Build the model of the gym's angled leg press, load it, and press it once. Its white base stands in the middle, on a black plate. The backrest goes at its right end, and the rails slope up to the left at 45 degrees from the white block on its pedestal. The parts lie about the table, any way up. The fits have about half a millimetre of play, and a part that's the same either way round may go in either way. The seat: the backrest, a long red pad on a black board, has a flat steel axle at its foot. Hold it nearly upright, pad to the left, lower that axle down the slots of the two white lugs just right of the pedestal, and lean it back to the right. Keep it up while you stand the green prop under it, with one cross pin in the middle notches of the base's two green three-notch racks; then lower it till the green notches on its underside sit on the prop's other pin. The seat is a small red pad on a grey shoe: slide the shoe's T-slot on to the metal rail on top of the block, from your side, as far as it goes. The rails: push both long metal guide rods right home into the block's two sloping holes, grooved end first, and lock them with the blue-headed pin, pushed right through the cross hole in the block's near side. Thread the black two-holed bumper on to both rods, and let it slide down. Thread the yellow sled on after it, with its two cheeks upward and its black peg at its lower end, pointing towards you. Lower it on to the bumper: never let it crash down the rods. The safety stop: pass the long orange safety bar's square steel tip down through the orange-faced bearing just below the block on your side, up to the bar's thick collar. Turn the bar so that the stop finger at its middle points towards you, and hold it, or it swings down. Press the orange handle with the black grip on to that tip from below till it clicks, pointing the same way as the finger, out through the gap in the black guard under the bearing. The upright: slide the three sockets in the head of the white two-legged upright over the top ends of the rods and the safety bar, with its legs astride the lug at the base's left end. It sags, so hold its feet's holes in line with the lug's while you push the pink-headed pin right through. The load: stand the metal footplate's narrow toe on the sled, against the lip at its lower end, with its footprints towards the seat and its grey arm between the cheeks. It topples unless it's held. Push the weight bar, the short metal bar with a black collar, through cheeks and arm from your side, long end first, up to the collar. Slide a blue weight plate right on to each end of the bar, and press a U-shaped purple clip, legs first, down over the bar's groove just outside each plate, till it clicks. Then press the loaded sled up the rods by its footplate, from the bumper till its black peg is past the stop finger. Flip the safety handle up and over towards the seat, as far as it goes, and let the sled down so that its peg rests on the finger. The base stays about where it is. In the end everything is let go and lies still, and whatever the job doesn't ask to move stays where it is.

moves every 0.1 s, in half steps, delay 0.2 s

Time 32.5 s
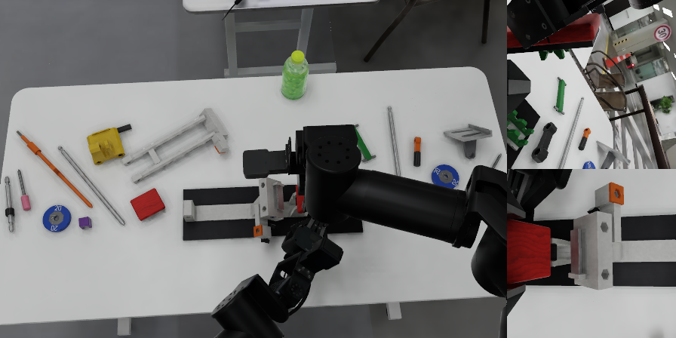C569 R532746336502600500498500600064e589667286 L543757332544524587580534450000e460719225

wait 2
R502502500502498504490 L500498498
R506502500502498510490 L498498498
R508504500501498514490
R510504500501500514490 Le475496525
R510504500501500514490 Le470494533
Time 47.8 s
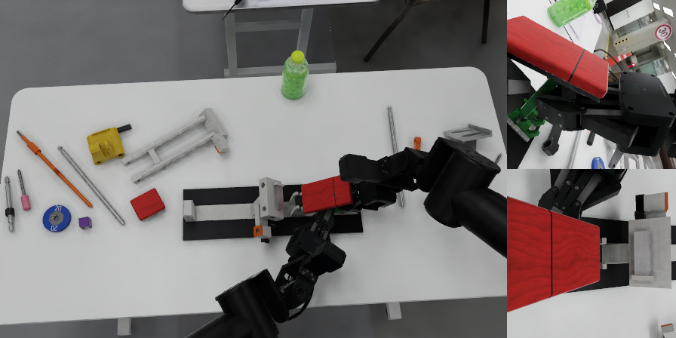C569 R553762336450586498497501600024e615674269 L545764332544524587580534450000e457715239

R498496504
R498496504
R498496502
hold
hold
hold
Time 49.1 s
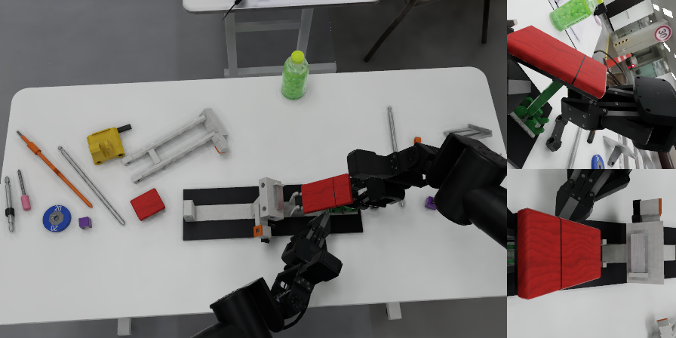C569 R557756337449586498497500600024e618671267 L542762326543524587580534451000e450716235

L432432463483468487514e454502456
L413432480479462487511
L388438497477458487527
L374446506477458487519
L359462517479458487530
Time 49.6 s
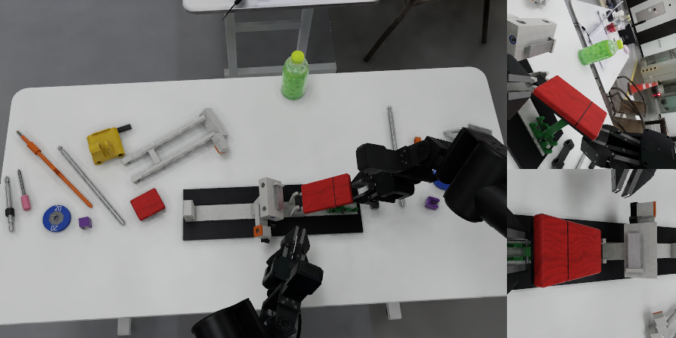C569 R559752337449586499498500600024e620669266 L525750316523536591592522468012e439717224

L357470521481458487521
L353488523481458489531
L353496525479460489521
L353512527479460489531
L354518533481458489521
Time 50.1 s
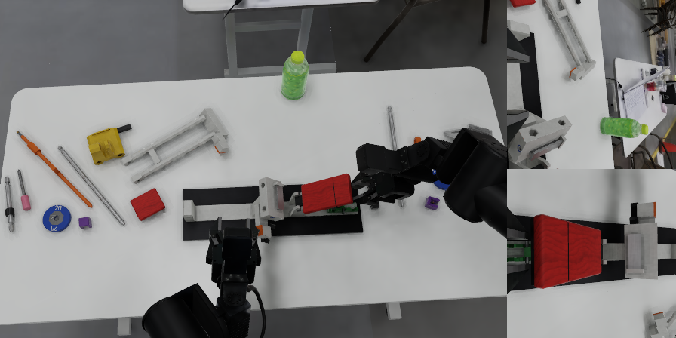C569 R559752337449586499498500600024e620669266 L492743320496553585600507500054e434717215

L364542532479456489519
L368554534477456489509
L394566531479460489505
L414568534482464491500
L449570530486474493500e502496544
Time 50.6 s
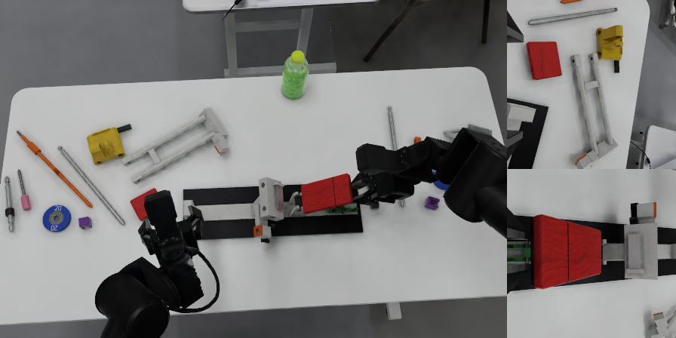C569 R559752337449586499498500600024e620669266 L459753327475570567594501535084e436718216

L463562530490482496500e490492544
L481536519496494500500
L496510508
L502498504
hold
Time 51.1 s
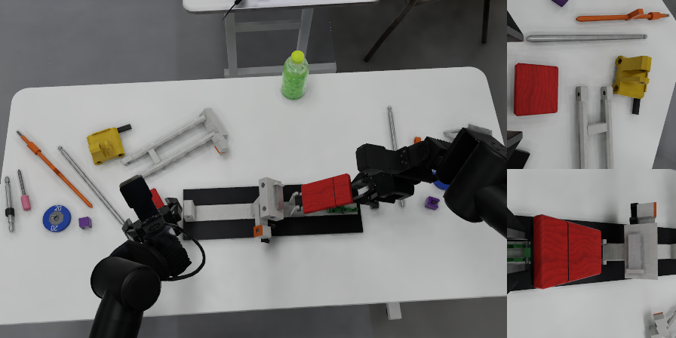C569 R559752337449586499498500600024e620669266 L448766333467577555586501550085e437717224

hold
hold
hold
hold
hold
L493516516
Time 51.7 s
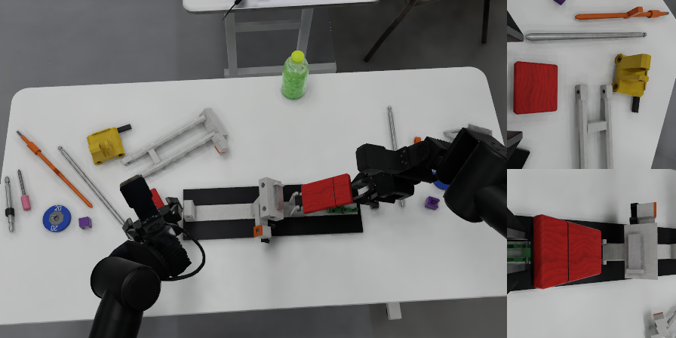C569 R559752337449586499498500600024e620669266 L448766333468577556587501550085e437717224

L487534529
L487538525
L493530520e485490525
L497524516e483490521
L491520514
L498512506500502500460
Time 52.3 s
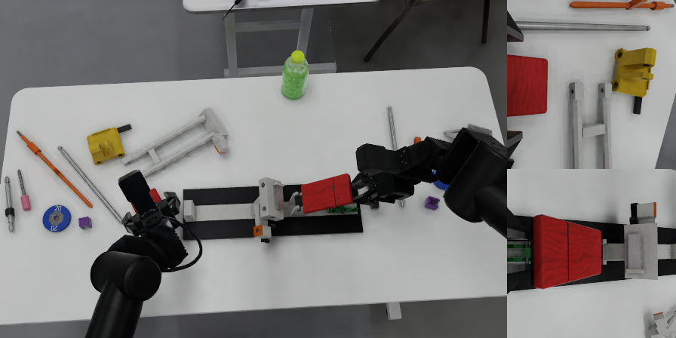C569 R559752337449586499498500600024e620669266 L446773339468576556587500550085e436716228

L500504502500502500460
L500502498498500500460
L502502498498500500460
L500502498500500500460
L500502498500500500460
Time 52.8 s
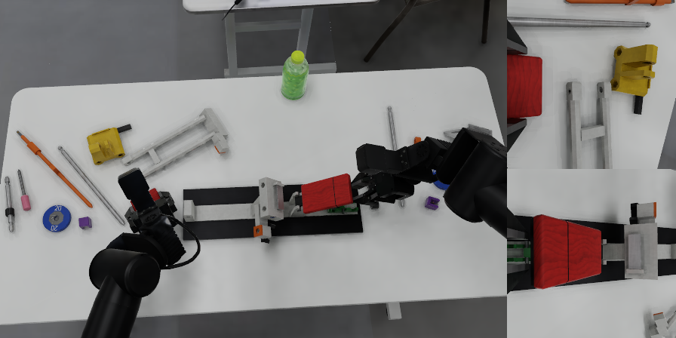C569 R559752337449586499498500600024e620669266 L445774340468576556587500549064e435715230

L500492496
L500482494
L498454490
L497434488
L496452494
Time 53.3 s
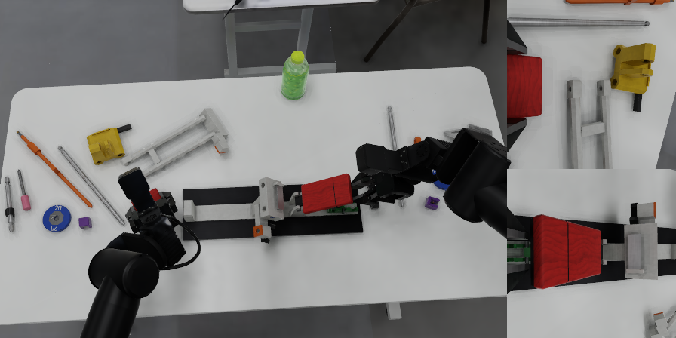C569 R559752337449586499498500600024e620669266 L446773340469577556588500548064e434715230

L494482498e486496501
L494500496e490496502
L496498500
hold
hold
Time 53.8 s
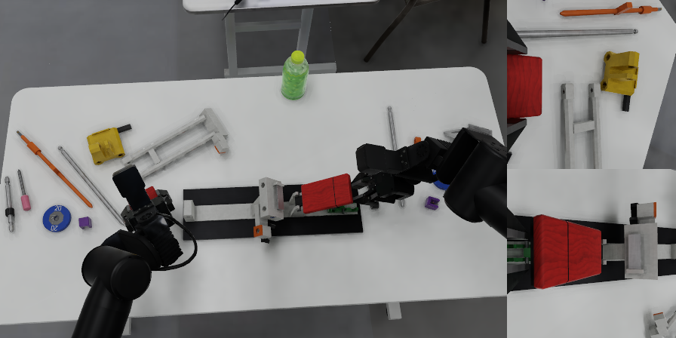C569 R559752337449586499498500600024e620669266 L445765338469577556587500548064e432714229

hold
hold
hold
R522474499498510508500 L493472488510500510490
R544450498493520514500 L483444475517502523490
R526426493491532520508 L486434457526506533490
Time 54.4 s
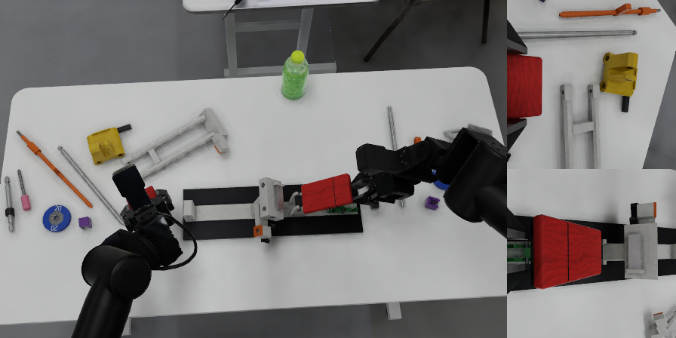C569 R559752337448586499499501600024e621668265 L445763338467575557587501549064e431714227

R483416485489538523508 L490438449532508540490
R435412477491536526517 L511440442532510546490
R413416476491534524513 L525436445534508548490
R397420471491528522520 L546430456538510548490
R393424473493526520514 L558432463536510550490e513506473
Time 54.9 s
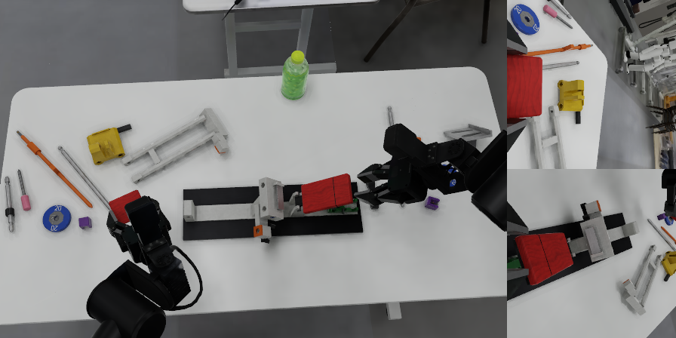C569 R555734334434574509528513595038e629663258 L442745329449541575585518549064e425714216

R389430475493526518520 L573434475536510550490e533514488
R385434476493524518514e479532515 L581438482536508548490
R381438476493522518520e471542519 L592442498536510546490
R379440476493524520514 L598438511538510548490e552516535
R379448478493524520513 L595448519534508544490e562516535
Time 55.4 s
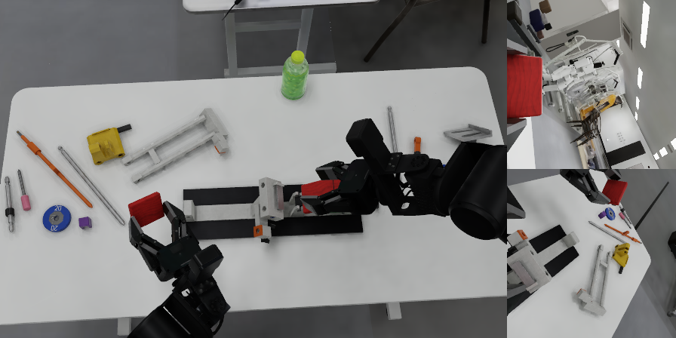C569 R527716328426563523548526584067e627666259 L457726322447488584576538553064e429715213

R381450482493526522506 L589468522526506537490
R391464487491524520500 L577472520521506529490
R398474491491524520500 L567470513517504521490
R416494504493520516500e437560513 L538484506510502510490e532504506
R428510507493512512500e439556509 L514496505e522506491
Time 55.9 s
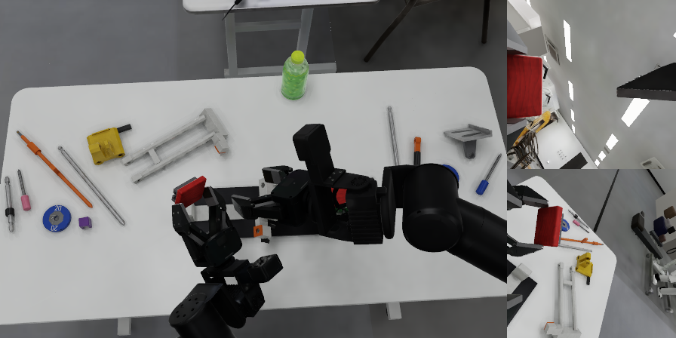C569 R499705325424553537561541568081e616677265 L478714326462450578564547561064e440718223

R463510510498508506500 L498510504
R488502505 L500506502
R502498504 L500504502
L502504502
hold
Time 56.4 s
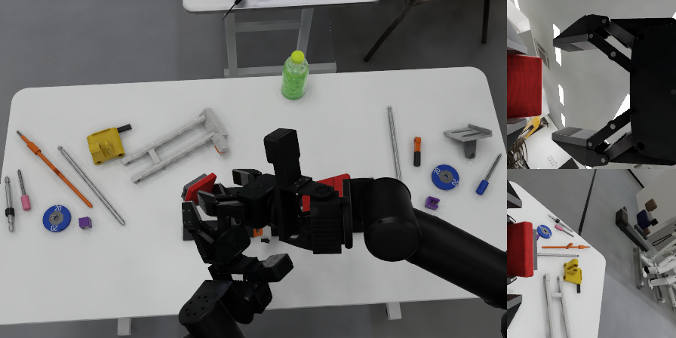C569 R487706326423549542563547561081e606686267 L481712326464447576563547562064e444718223

hold
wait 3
R490506506
R482510509
R480512509
R484510507
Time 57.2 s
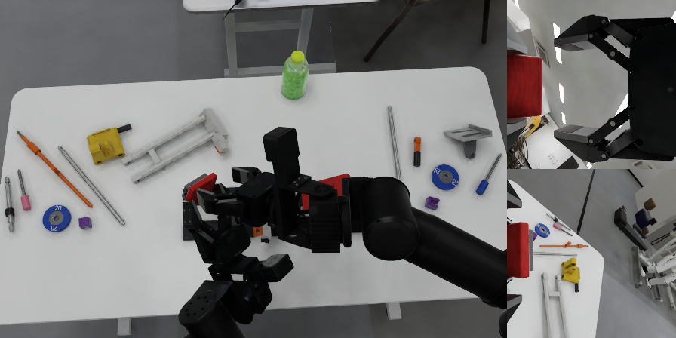C569 R486706327424548543564547561081e606686267 L482713326464447577563547562064e444718223

R486508505
R486508505
R486508505
R488510505
R490508504
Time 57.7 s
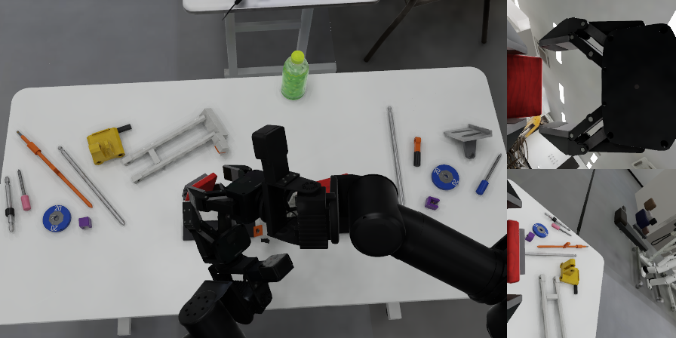C569 R482708329424548543564547561081e602687269 L482713326464447577563547562064e444718223

R494504502500498500460
R496502500500498500460
R500502500500498500460
R498502498500498500460
R500502498500500500460
